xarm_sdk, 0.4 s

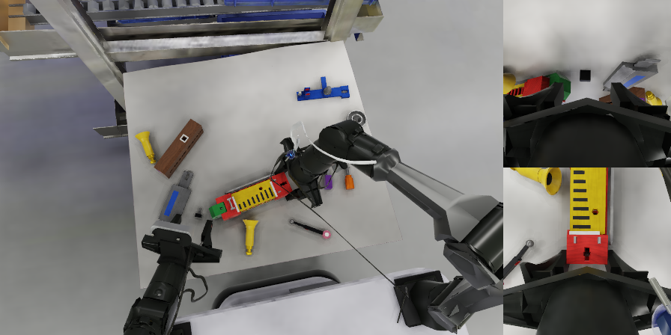R 309 -31 20, -9 37 -92, 98 21 -1, 50. L 256 192 38, 72 -30 -63, 37 93 -2, 58. Camera 161 84 750, 27 -6 -96, -19 -98 1
right.set_servo_cartesian([308.9, -30.6, 19.9, -179.3, -22.6, 101.7])
right.set_gripper_position(502)
left.set_servo_cartesian([256.4, 191.6, 37.6, -178.1, 51.1, 159.6])
left.set_gripper_position(579)

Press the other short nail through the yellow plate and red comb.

right.set_servo_cartesian([308.8, -30.6, 19.8, -179.4, -22.6, 101.8])
right.set_gripper_position(83)
left.set_servo_cartesian([261.3, 187.5, 39.6, -179.5, 52.9, 157.2])
